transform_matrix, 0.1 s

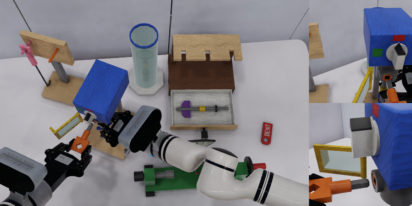R 422 126 142, 53 69 -50, 80 -60 1, 15. L 345 181 199, 69 -42 -59, -49 -87 5, 32. Camera 133 33 914, 39 -4 -92, -9 -100 0
right matrix: 0.296 0.797 0.526 0.422 0.399 -0.603 0.690 0.126 0.868 0.006 -0.497 0.142; gripper: 0.015
left matrix: 0.532 -0.486 0.693 0.345 -0.253 -0.873 -0.418 0.181 0.808 0.047 -0.588 0.199; gripper: 0.032

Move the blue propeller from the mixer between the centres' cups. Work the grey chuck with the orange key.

right matrix: 0.296 0.797 0.526 0.422 0.398 -0.604 0.691 0.126 0.868 0.006 -0.496 0.142; gripper: 0.005
left matrix: 0.540 -0.477 0.693 0.344 -0.236 -0.876 -0.420 0.180 0.808 0.063 -0.586 0.197; gripper: 0.021
